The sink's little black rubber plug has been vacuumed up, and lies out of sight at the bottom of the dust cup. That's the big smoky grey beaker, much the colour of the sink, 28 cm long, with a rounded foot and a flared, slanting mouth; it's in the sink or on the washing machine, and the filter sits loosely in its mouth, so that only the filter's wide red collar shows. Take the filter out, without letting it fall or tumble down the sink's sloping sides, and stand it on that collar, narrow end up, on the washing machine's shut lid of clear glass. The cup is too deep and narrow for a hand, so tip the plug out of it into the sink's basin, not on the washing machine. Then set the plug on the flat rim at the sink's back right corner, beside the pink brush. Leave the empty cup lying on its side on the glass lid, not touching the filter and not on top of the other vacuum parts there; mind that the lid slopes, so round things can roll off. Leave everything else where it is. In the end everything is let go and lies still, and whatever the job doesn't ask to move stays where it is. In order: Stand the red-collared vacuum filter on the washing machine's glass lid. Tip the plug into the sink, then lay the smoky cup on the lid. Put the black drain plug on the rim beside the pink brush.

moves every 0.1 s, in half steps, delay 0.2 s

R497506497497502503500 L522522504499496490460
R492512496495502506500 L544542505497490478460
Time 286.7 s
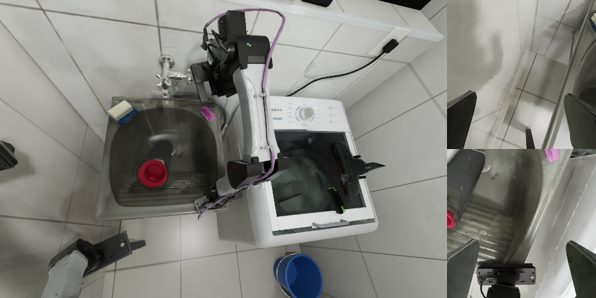C562 R517617353482588544591498542087 L391614292462553576590502543087

R490518495494502508500 L554552506498488473473
R487520492493504513500 L554554500499480469500
R482516491493504517500 L553554496499476469500
R482508491495504516500 L549552497499474469500
R482506491497506518500 L549554497499474469500
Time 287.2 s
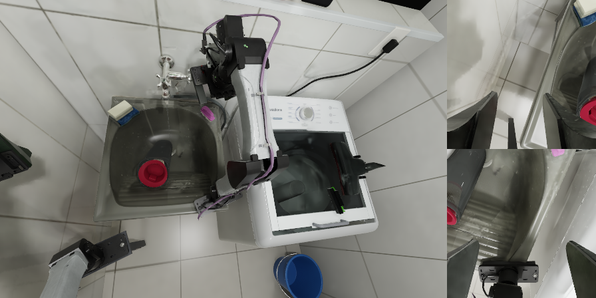C562 R517622352481590539591501541087 L403623295471560574589488544044

R482508489497506518500 L549556497498472467500
R484508488497506518500 L546552498499472469500
R484502488498506520500 L547552502499472469500
R481500487498506520500 L547552504501472468500
R481500487500506519500 L545548505501472470500
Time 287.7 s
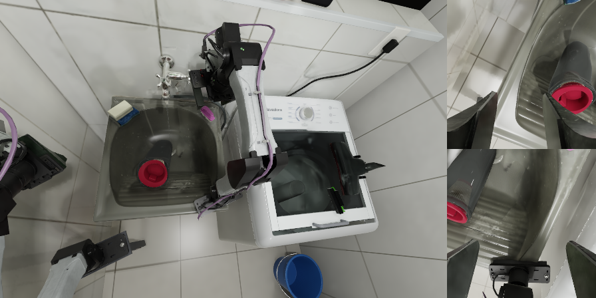C562 R515626351477591535592509538087 L415636295478569569580473553044

R481502485498506520500 L545546509504472472500
R483502484498506520500 L547542515506472471500
R483500486497506518500 L543540516506472473500
R481500487497504518500 L543542518506472471500
R481502487498504520500 L546544521507470469500
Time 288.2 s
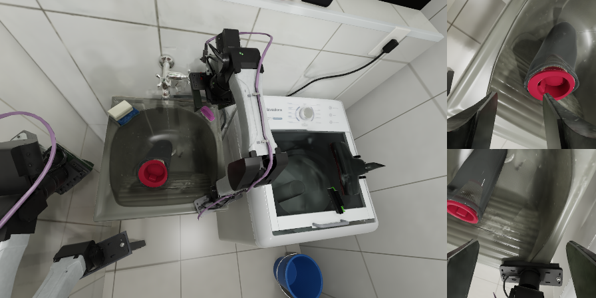C562 R513629350472591532592516535087 L428648295486576563568461562044

R483502484498504520500 L544542520506472471500
R483502484498506520500 L546544521505472469500
R481500485498506520500 L550546524505472469500
R481500487498506520500 L548546525505474469500
R481500487497506518500 L550548524505474469500
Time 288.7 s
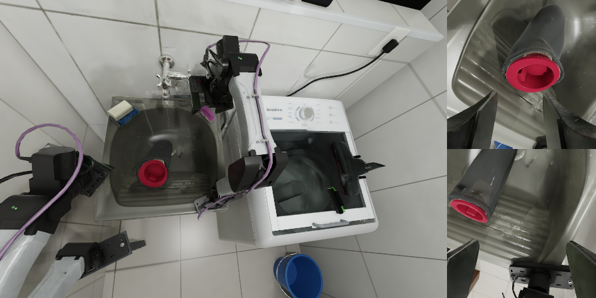C562 R511633349468590529592523532087 L438658296494579561554451568044

R481502487496506520500 L551548528504474467500
R481500487497504518500 L550544526505476469500
R484494488498504515500 L553544529504474467500
R486486490502502512500 L555540529506476467500
R489484491504502511500 L553538529506476467500
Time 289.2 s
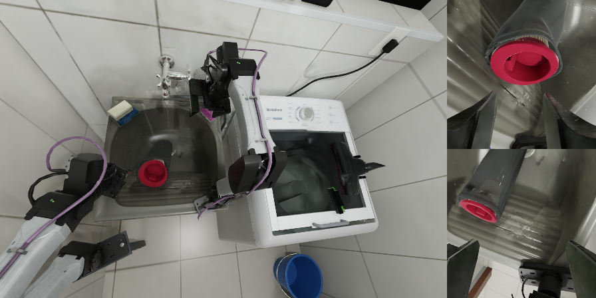C562 R509636348463589525591530528087 L450671297503582558535445576044

R490484488503502510500 L537522526507480475500
R492486488503502510500 L533514525507484477500
R492486488503502510500 L531510524508486479500
R493488492502500508500 L530518516505488482500
R494492495 L527518513503490482500
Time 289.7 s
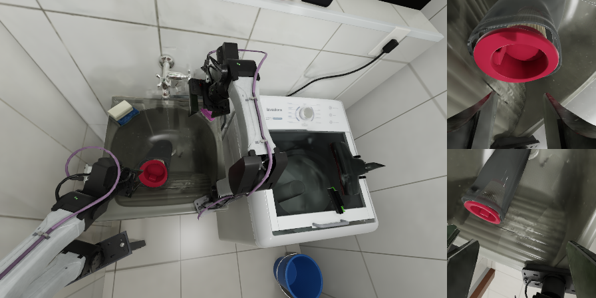C562 R508636347461588526591532527087 L458678300509581558520441578044

R497498499 L523512512503492484500
L521510512504492486500
L521510508505494488500
L521510506503496489500
L517510507503494489500
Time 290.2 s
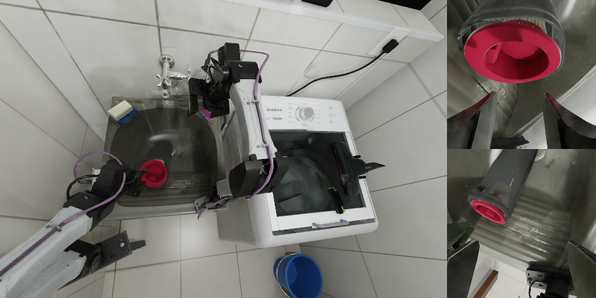C562 R508634346458587527590534528087 L462682301513580559512439579044

L513508507501494491500
L510506505502496493500
L507502502
L503502501
L502504499
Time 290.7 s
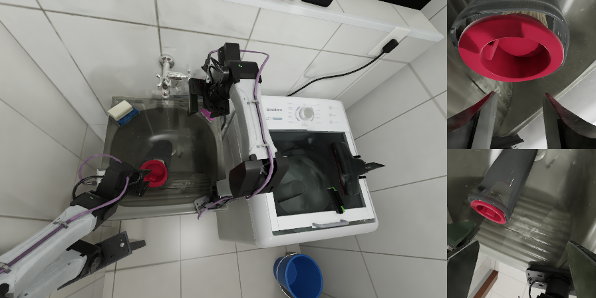C562 R508634346458587527590534528087 L464683302514579560508439579044

L502504499
hold
hold
hold
hold
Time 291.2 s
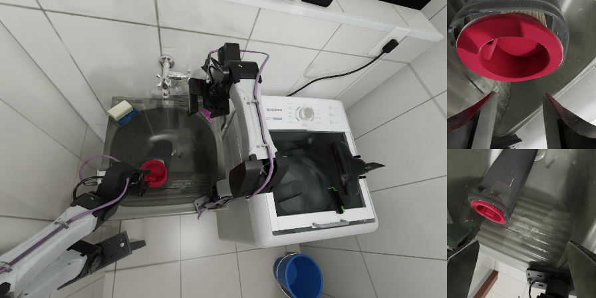C562 R508634346458587527590534528087 L465683302515578561506438578044

hold
L500502500505530522484
L500500500510558545484
L501498502516582564490
L504488507520596571500
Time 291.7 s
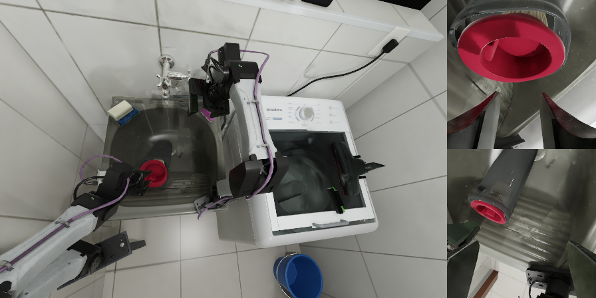C562 R508634346458587527590534528087 L464685301514579560518439577029

L502484508520602578500
L499490503519604582500
L495494497519606586500
L489498497517604589500
L483496499518602591500
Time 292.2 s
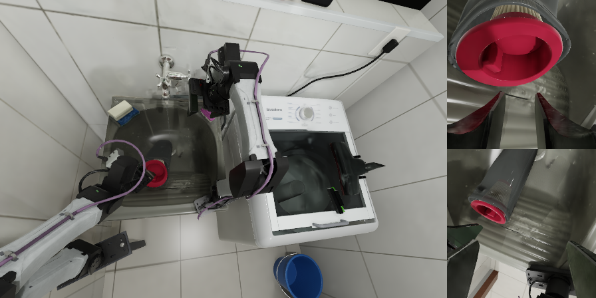C562 R508634346458587527590534528087 L467684302518577561578451540029

L480494502520600590500
L478494505522600590500
L476494505522600592500
L477490507522600592500
L478486511524598591500
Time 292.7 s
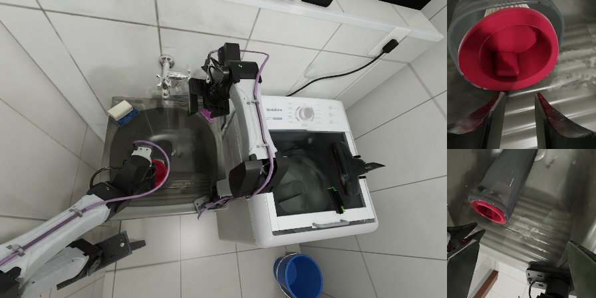C562 R508634346458587527590534528087 L468685301518578560597495477029

L468488527524566570500
L462494539524536549500
L459496544524512530500
L466496538521502519500
L469496535519498515500
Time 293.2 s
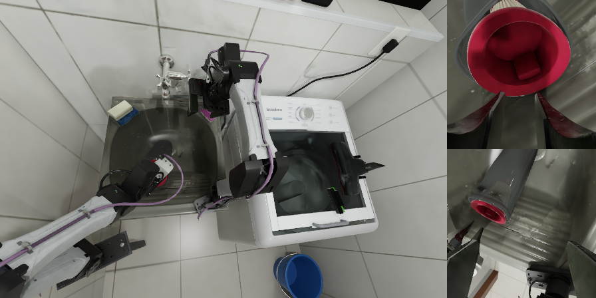C562 R508634346458587527590534528087 L465686303516577562576531443029

L475492533518496511500
L472494532518494509500
L472496530518494509500
L474496531517494507500
L476496531515494508500
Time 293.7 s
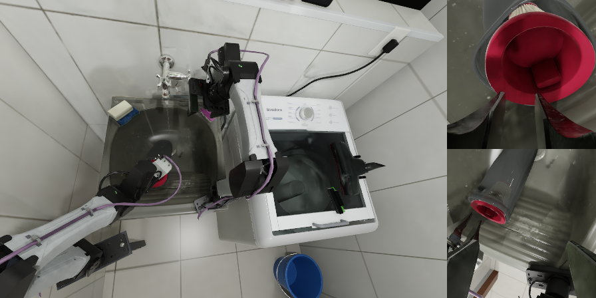C562 R508634346458587527590534528087 L463687306513573567575538445029

L477492528515494508500
L480490523513494507500
L483490518511494507500
L484490516506496506500
L483492512506496506500
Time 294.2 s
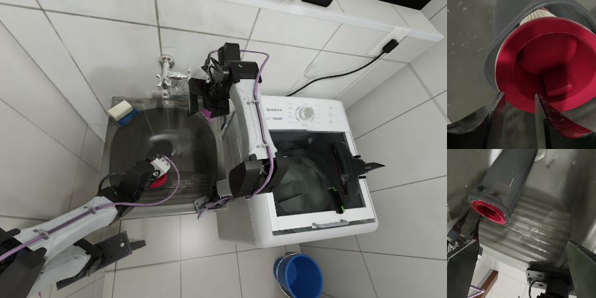C562 R508634346458587527590534528087 L461687308511569571575541448029

L482494510504496507500
L486494509504496505500
L491496505
L497498503
L499498503
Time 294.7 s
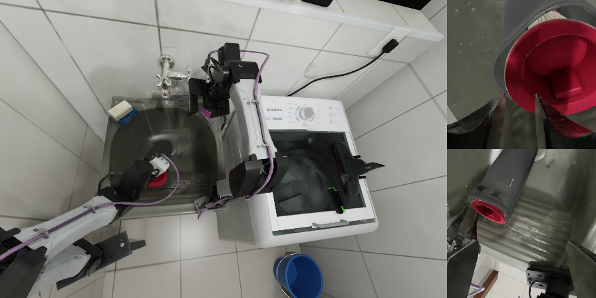C562 R508634346458587527590534528087 L459687310509568573575544450029

hold
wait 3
L502500508
L504502513
L505502517
L509496522
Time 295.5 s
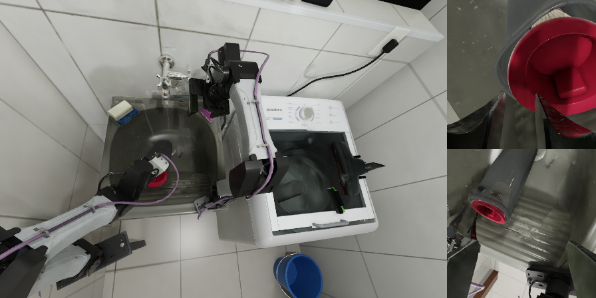C562 R508634346459587527590534528087 L458687310507568573575545451029

L513490527505502496500
L515486527507502496500
L515486521505502496500
L514486517505504494500
L513484515505502494500
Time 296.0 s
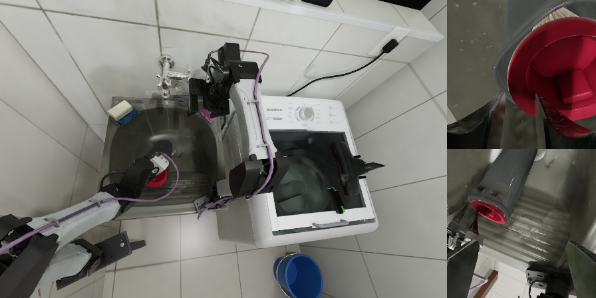C562 R508634346459587527590534528087 L458689311505569572574546451029

L512486513503502495500
L514486512503504495500
L514490510
L509496503
L506500500
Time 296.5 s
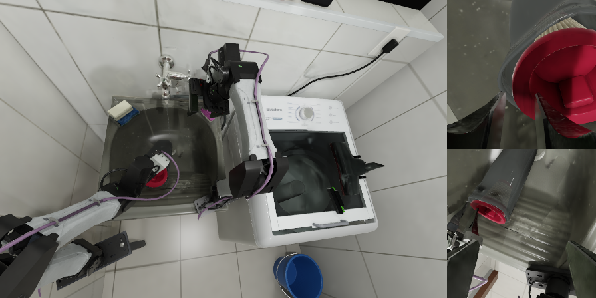C562 R508634346459587527590534528087 L458688313506568574575546452029

L506500500
hold
hold
hold
hold
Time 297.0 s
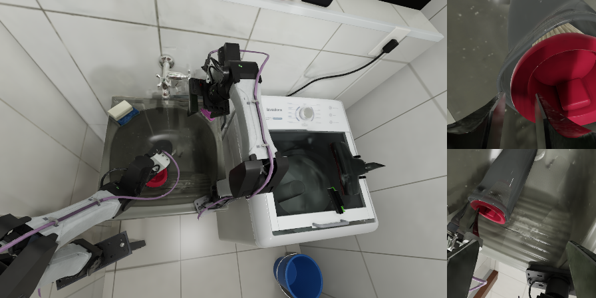C562 R508634346459587527590534528087 L459687313508568573575545451029

hold
L500502500
L502506499
L501510504
L502514506
L501514510
L500512515
L500506513
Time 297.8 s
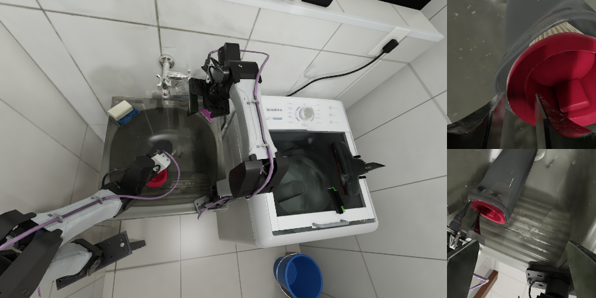C562 R508634346459587527590534528087 L460689314508568573574544450029

L500506515
L500506515
L500506513
L499502509
L500500506
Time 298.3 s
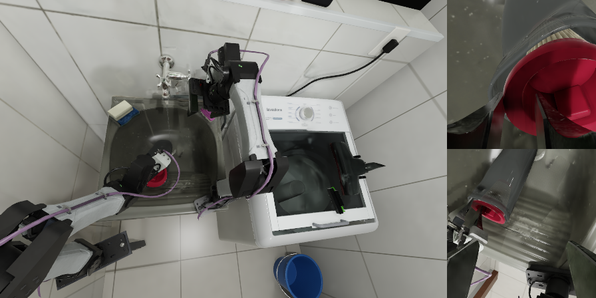C562 R508634346459587527590534528087 L460692315508568572574544450029

L499500504
L497500505
hold
hold
hold
